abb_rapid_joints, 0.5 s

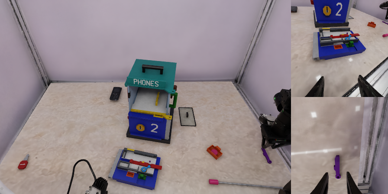R joints -17 92 55 -52 0 -12, 251 -478 44, 0 0 -100, -9 -100 0, 31. L joints -107 94 21 18 -62 -62, 66 114 46, 76 -52 -39, -50 -85 15, 60. Camera -174 19 664, 76 -2 -65, -2 -100 0
T_ROB_R: MoveAbsJ [-17.2,91.9,54.8,-52.4,-0.1,-12.2], vmax, fine, tool0;
T_ROB_R: g_MoveTo 31.0;
T_ROB_L: MoveAbsJ [-107.3,94.1,20.5,18.0,-62.4,-61.7], vmax, fine, tool0;
T_ROB_L: g_MoveTo 59.7;

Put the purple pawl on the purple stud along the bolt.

T_ROB_R: MoveAbsJ [-17.2,93.3,51.8,-47.9,-0.3,-10.8], vmax, fine, tool0;
T_ROB_R: g_MoveTo 31.7;
T_ROB_L: g_MoveTo 60.0;
